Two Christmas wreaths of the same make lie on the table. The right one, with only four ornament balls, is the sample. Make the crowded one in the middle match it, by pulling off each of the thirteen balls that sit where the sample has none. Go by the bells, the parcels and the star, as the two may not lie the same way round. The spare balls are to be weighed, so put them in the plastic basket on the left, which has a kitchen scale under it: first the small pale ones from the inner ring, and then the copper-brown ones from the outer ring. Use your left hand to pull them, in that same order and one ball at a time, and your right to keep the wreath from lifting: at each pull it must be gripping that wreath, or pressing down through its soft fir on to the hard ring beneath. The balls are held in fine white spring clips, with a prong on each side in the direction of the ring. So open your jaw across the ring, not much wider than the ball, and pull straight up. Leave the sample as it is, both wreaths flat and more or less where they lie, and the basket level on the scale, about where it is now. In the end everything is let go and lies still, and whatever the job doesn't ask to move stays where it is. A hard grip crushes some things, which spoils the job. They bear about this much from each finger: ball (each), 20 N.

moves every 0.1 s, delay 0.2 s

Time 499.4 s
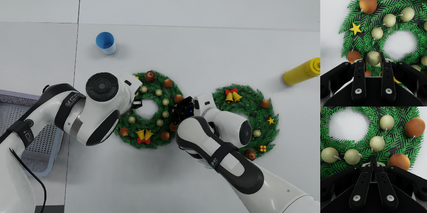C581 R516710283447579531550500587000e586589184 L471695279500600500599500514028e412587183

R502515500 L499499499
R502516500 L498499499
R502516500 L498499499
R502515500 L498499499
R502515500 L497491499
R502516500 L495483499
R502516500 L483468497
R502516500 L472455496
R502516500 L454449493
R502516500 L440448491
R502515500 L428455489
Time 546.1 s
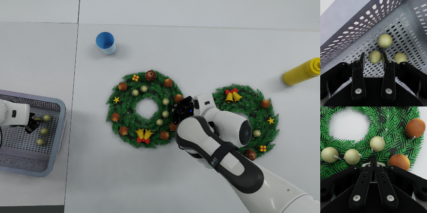C581 R516710284447579531550500586000e586590184 L383698269500600501568501427037e396579163

R503516499 L553436512499511500500
R503516499 L566449517499512500500
R503516499 L575467521498512500500
R503516499 L579479524497511499500
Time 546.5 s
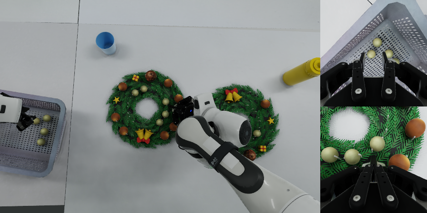C581 R516710284447579531550500586000e586590184 L392677272499600502562502422037e398578156

R503516499 L581491527497510499500
R503516499 L581499530496509499500
R503516499 L582507532496509499500
R503516499 L582511533496509500500
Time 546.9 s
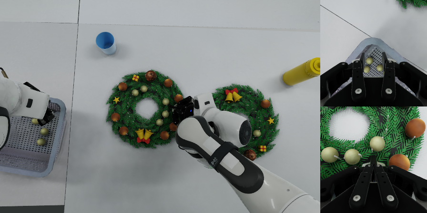C581 R516710284447579531550500586000e586590184 L415669278499600504551504414037e400578159

R503516499 L581516533496510500500
R503516499 L581518533496510500500
R503516499 L580522532496510500500
R503516499 L580525532496509500500
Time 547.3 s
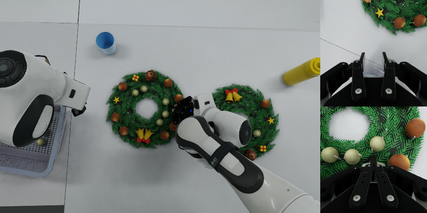C581 R516710284447579531550500586000e586590184 L439671285500600504542503409037e404581170

R503516499 L579530532496509500500
R503516499 L578533532496509500500
R503516499 L574540531496509500500
R503516499 L571545530496509500500
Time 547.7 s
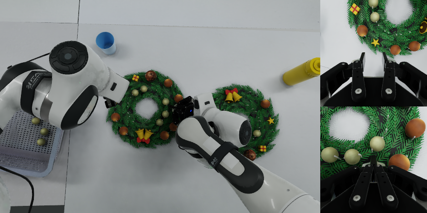C581 R516710284447579531550500586000e586590184 L463678293500600503531503405037e411588185

R503516499 L556551525497508500500
R503516499 L543553520497507499500
R503516499 L526548514497504499500
R503516499 L514541511498502498500
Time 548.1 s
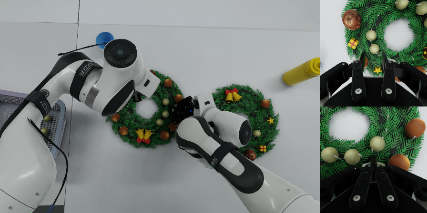C581 R516710284447579531550500586000e586590184 L482691299499600502521502402037e419600198

R503516499 L507532508
R503516499 L505525506
R503516499 L503520505
R503516499 L502518504
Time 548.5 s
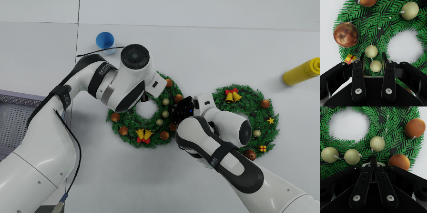C581 R516710284447579531550500586000e586590184 L486704301498600501518501402037e423607204

R503516499 L502514503
R503516499 L502510502
R503516499 L501507502
R503516499 L501504502
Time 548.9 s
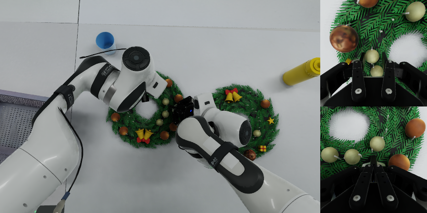C581 R516710284447579531550500586000e586590184 L486708301499600501518501402037e423609205

R503516499 L501503502
R503516499 L501503501
R503516499 L502502501
R503516499 L502501500
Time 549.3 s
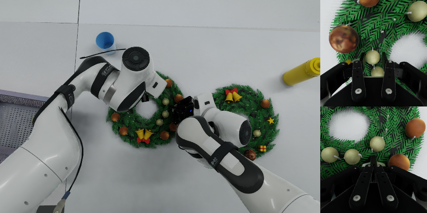C581 R516710284447579531550500586000e586590184 L486709302499600501518501402037e423609205

R503516499 L502500500
R503516499 L502499500
R503516499 L501499501
R503516499
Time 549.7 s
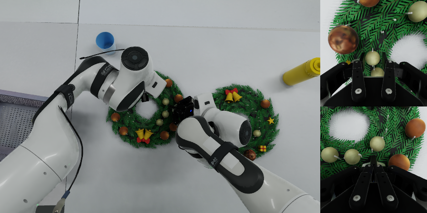C581 R516710284447579531550500586000e586590184 L486710302500600500518500402037e423609206

R503516499
R503516499
R503516499
R503516499
R503516499 L500500499500500500490
R503516499 L500500499500500500490
R503516499 L500499499500500500491
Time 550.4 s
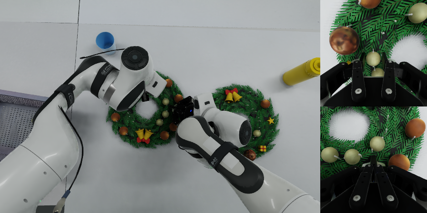C581 R516710284447579531550500586000e586590184 L487710302500600500519500402037e423610206

R503516499
R503516499
R503516499
R503516499
R503516499
R503516499
R503516499
R503516499 L500497499
R503516499 L500494499
R503516499 L500490499
R503516499 L500486499
R503516499 L500477499
R503516499 L500468499
R503516499 L500455498
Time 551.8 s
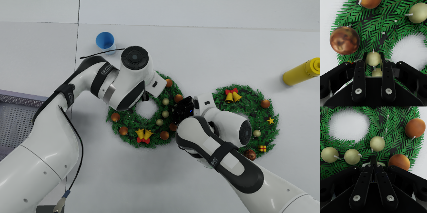C581 R516710284447579531550500586000e586590184 L487709302500600500518500402028e423609206

R503516499 L500447498
R503516499 L497459495
R503516499 L497474495
R503516499 L498490494
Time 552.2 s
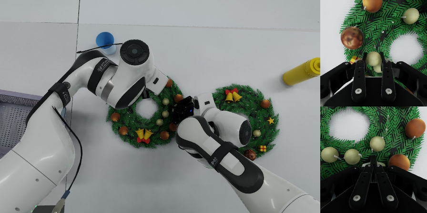C581 R516710284447579531550500586000e586590184 L487699303500600502518502402028e422608205

R503516499 L499498495
R503516499 L499500495
R503516499 L499500495
R503516499 L500500496
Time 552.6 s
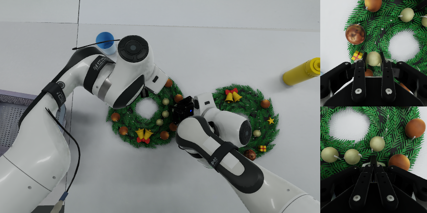C581 R516710284447579531550500586000e586590184 L487694303500600502518502402028e422606203

R503516499 L500499497
R503516499
R503516499
R503516499 L498499500
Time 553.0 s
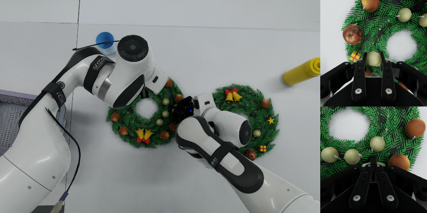C581 R516710284447579531550500586000e586590184 L487695302500600500518500402028e422606203

R503516499 L498499500
R503516499
R503516499
R503516499
R503516499
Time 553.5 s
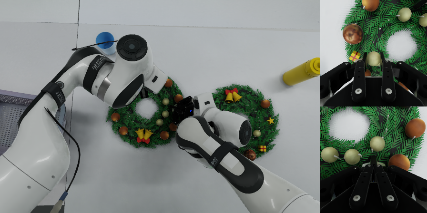C581 R516710284447579531550500586000e586590184 L487695302500600500519500402028e422606203

R503506499 L497491498500499501500
R503496499 L495483497500498501500
R503474499 L482471492500496500500
R503453499 L469462487500494500500
R495441505498490500500 L449461479500492500500
R487435509499481501500 L435463470500491501500
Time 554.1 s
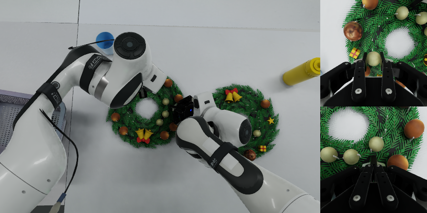C581 R516708285447579531550499587000e586589184 L485690301500600500520500402028e420603201

R478447519499472502500 L425470463500490501500
R472465529498467502500 L421476458500490502500
R468486538498465502500 L419482457501490501500
R466503546499463502500 L421487457502491501500
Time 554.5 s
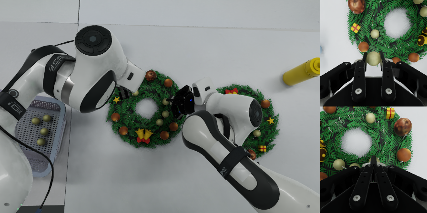C581 R511692288441578520532499595000e588588182 L468678296501600499529499404028e413593192

R468516547500467502500 L422492459503491500500
R471523544499470502500 L423495460503491500500
R479523533499477501500 L423498461503491500500
R485520522500482500500 L424500462503491500500
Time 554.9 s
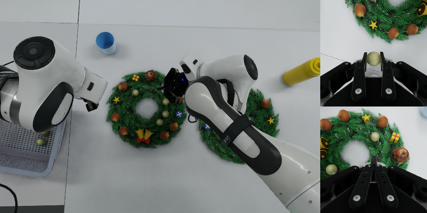C581 R502689298435576498497500600000e588598195 L444672286500600497538498407028e405583176

R491511511500488498500 L425504463503491500500
R494503502500493497500 L426507464504491500500
R496497497500495496500 L427511464504491500500
R498495493500496496500 L427515465504491500500
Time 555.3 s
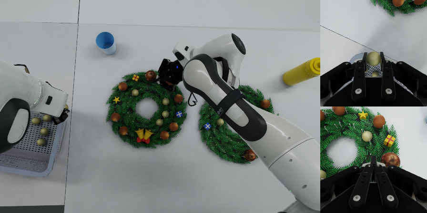C581 R498696307433573488482500598000e586612208 L420672275500600497546497411028e401579162

R499496492500497496500 L430522466503491500500
R501499492499497495500 L432528468503491501500
R501499493499498496500 L441539472503491501500
R501499495499499497500 L448548477504492501500
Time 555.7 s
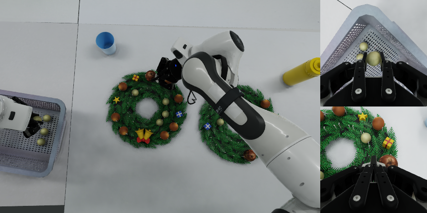C581 R497695307434574487480499598000e586614209 L397676265501600497555497416028e399577152

R501499497 L464551484503493502500
R502499498 L477551491503495502500
R502499499 L489543498502497502500
R502499499 L495537504502499503500
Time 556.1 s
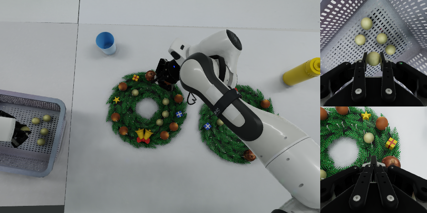C581 R497695306436575485477499597000e585614208 L382689257502600498563497422028e397577149

R502499499 L497530507
R502500499 L497525508
L497518508501500502509
L497512508501500502509
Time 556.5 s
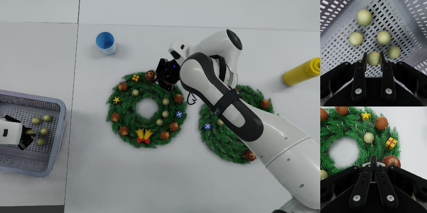C581 R497695306436575485478500598000e585613208 L381699256502600499564498423028e396577152

R500501498 L497508508502500502509
L497505508502500502500
L497504508502500502500
L498504507
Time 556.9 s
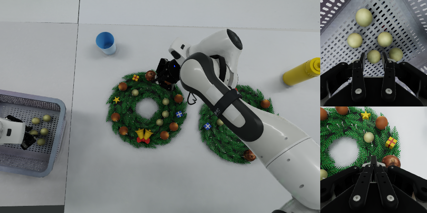C581 R497695306436575485478500598000e585613208 L380702256502600498564498423037e396577154

L498504507
L498505506
L498504504
L499503502
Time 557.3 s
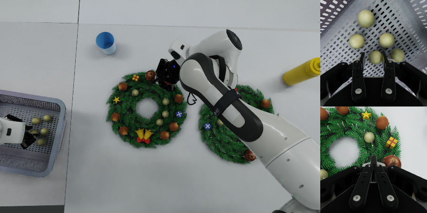C581 R497695305436576485478500598000e585613208 L380702257502600500564499423037e396577155

hold
hold
hold
hold
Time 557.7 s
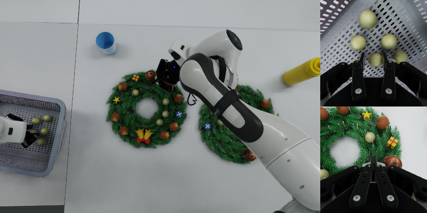C581 R497695305436576485478500598000e585613208 L380703257501600500564499423037e396578156

L500498501
hold
hold
hold
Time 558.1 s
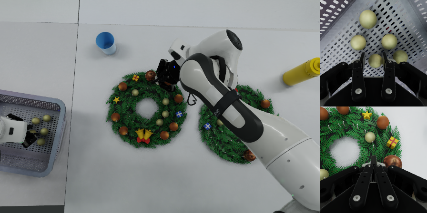C581 R497695305436576485478500598000e585613208 L380703258500600500564500423037e396578156

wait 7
R499505500 L500490498
R499510500 L500479498
R499518500 L503459498
R498525501 L507442497
R498528502 L523432497
R497530503 L539429497
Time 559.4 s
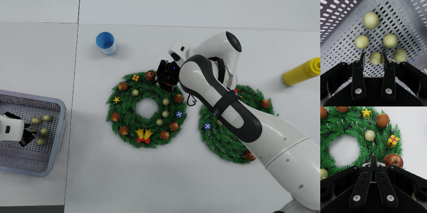C581 R498697305437576486479501598000e585613208 L380698259500600500564500423037e396577154

R496527503 L559441498
R496523504 L572454500
R495517504 L580471502
R494514503 L583483503
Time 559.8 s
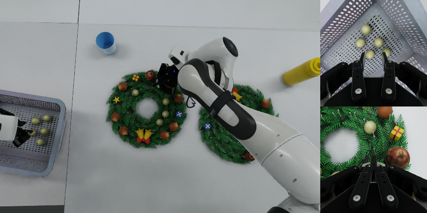C581 R498705304437577486479502598000e585615209 L390678260499600501564501423037e399577145

R494511503 L585493504
R494511503 L586498504498500497500
R494511503 L588504506497500496500
R495512503 L589509508497500496500
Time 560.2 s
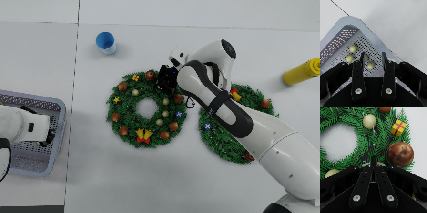C581 R499708305437577486479502598000e585617210 L414671260496600503564505423037e401577143

R495513503 L589514509496500495500
R496515504 L589517510496499495500
R496515504 L589521512496499495500
R496515504 L589523513497500496500
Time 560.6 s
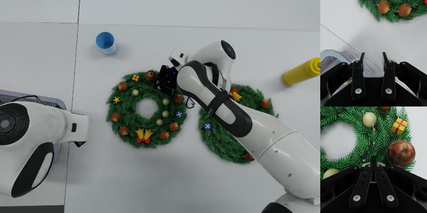C581 R499709305437577486479501598000e585617210 L438672261496600503563505423037e404577149

R496515503 L588526514497500496500
R496515503 L586528515498500497500
R496515503 L585531516
R496515503 L584533516
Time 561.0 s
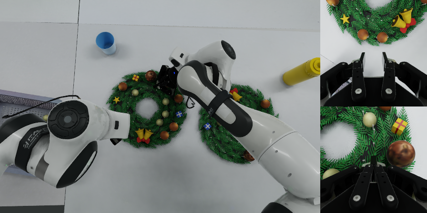C581 R499709305437576486479501598000e585617211 L464677262498600502564502423037e408579160

R496515503 L582537515
R496515503 L580541515
R496515503 L567546514
R496515503 L555549513
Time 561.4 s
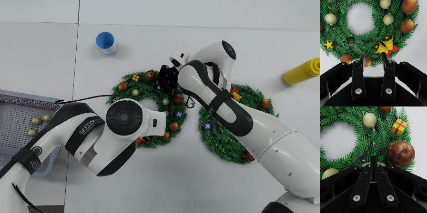C581 R499709305436576486478500598000e585617211 L487685264499600502564502424037e413584175

R496515503 L536547511
R496515503 L520543509
R496515503 L510535507
R496515503 L505529505
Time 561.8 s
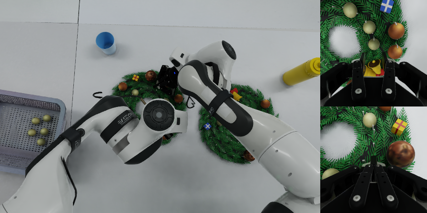C581 R499709305436576486478500598000e585617211 L501698265499600501564501423037e420592187

R496515503 L503523504
R496515503 L503521503
R496515503 L503516502
R496515503 L503513501
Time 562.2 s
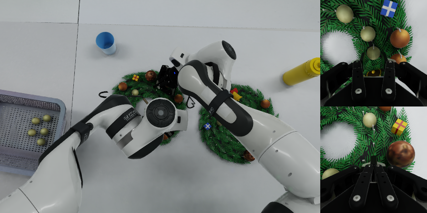C581 R499709305436576486478500598000e585617211 L503706267500600500564500423037e422595191

R496515503 L502510500
R496515503 L502508501
R496515503 L502507501
R496515503 L502507501
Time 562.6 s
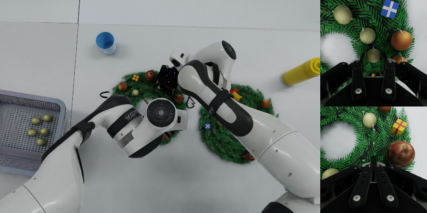C581 R499709305436576486478500598000e585617211 L503708267500600500564500423037e422596192

R496515503 L501507500
R496515503 L501505500
R496515503 L500503500
R496515503
R496515503
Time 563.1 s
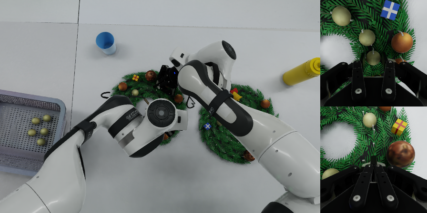C581 R499709305436576486478500598000e585617211 L503709267500600500564500423037e423596192

R496515503
R496515503
R496515503
R496515503
R496515503
R496515503
R496515503
R496515503
R496515503 L500499499500501500490
R496515503 L500499499500501500490
R496515503 L500499499500501500491
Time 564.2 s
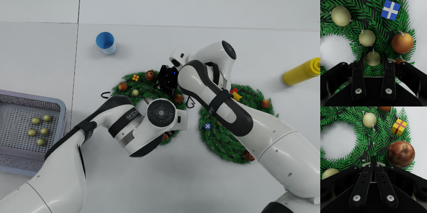C581 R499709305436576486478500598000e585617211 L503710267500600500564500423037e423596192

R496515503 L500499499
R496515503
R496515503
R496515503
R496515503
R496515503
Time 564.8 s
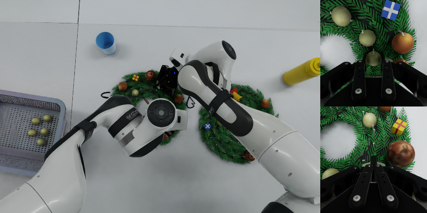C581 R499709305436576486478500598000e585617211 L503710267500600500564500423028e423596192

R496515503
R496515503 L500496499
R496515503 L500494499
R496515503 L500489499
R496515503 L500485499
R496515503 L500477499
R496515503 L499470499
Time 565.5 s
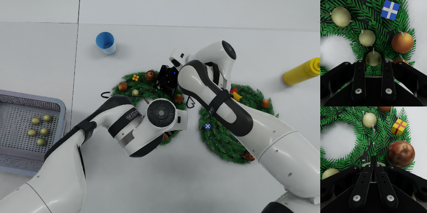C581 R499709305436576486478500598000e585617211 L503709267500600500563500423028e422596192

R496515503 L500461499
R496515503 L501455499
R496515503 L500467497497499500500
R496515503 L500481496496498499500
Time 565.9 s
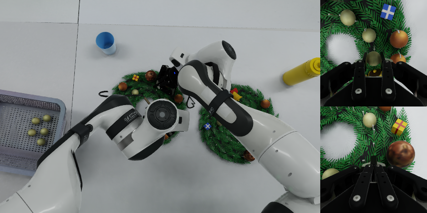C581 R499709305436576486478500598000e585617211 L503701268499600503563503422028e422594189

R496515503 L500494496495498499500
R496515503 L501502496495498499500
R496515503 L501504497495499499500
R496515503 L501504497495499499500
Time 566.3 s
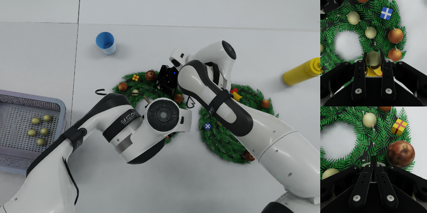C581 R499709305436576486478500598000e585617211 L503693268499600504563504423028e421591186

R496515503 L502503499496499499500
R496515503 L503502501
R496515503 L504502502
R496515503 L504502501
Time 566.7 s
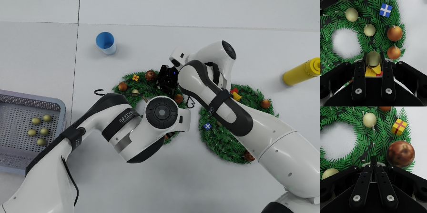C581 R499709305436576486478500598000e585617211 L502694267499600501564501423028e421592187

R496515503 L503502501
R496515503
R496515503
R496515503
